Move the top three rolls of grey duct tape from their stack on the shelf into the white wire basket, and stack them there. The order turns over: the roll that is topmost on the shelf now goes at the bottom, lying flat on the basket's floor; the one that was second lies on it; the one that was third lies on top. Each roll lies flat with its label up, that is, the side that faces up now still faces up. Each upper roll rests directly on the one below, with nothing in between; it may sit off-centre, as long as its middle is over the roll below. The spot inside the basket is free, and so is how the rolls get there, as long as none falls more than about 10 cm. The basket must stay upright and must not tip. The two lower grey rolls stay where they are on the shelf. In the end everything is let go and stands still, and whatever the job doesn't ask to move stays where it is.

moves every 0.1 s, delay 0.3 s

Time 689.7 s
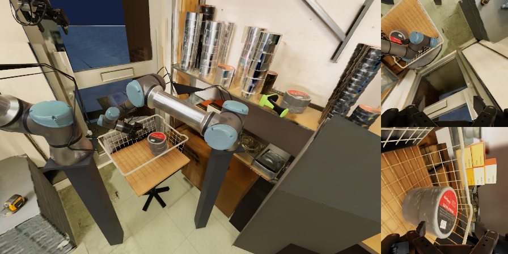C538 R430707484584550521548413512088 L346542459489589544402498480088

R481461496
R489477498
R494487499
R496493500
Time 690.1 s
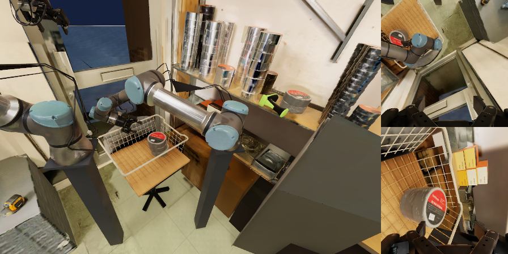C538 R422689482584550521548413512088 L346542459489589544402498480088

R498496500
R498497500
hold
hold
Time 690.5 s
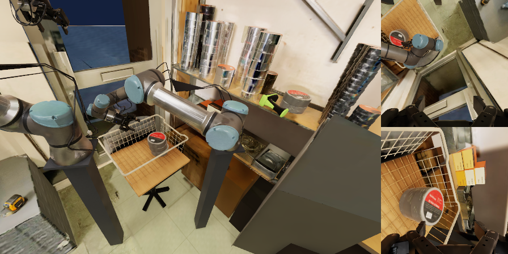C538 R420685481584550521548413512088 L346542459489589544402498480088

hold
hold
hold
hold
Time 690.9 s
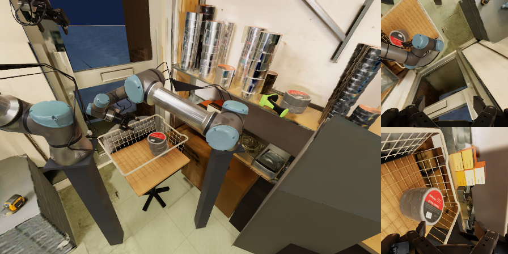C538 R419684481584550521549414512088 L346542459489589544402498480088

hold
hold
hold
hold
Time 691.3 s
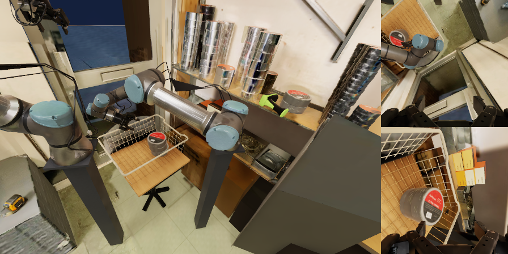C538 R419684481584550521549414512088 L346542459489589544402498480088

hold
hold
hold
hold
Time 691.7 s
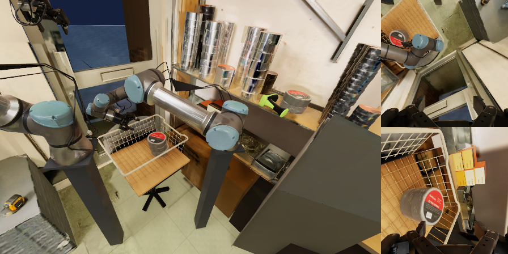C538 R419684481584550521549414512088 L346542459489589544402498480088

hold
hold
hold
hold
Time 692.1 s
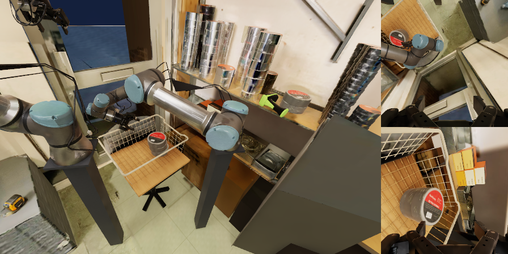C538 R419684481584550521549414512088 L346542459489589544402498480088

done
